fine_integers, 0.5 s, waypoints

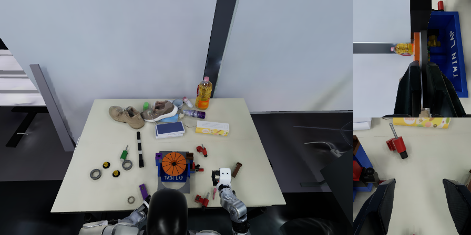R 318 -226 130, 89 9 -44, 10 -100 0, 50. L 220 35 85, 75 -66 0, -1 -1 -100, 6. Camera -84 -17 987, 66 2 -75, 7 -100 3
31798,-22635,12981,-26209,-1248,-16290,5013,21971,3451,8513,-7956,17166,-17278,582

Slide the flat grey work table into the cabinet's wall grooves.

31703,-22478,12866,-26224,-1334,-16221,5074,23065,3567,8726,-7880,17113,-17276,0
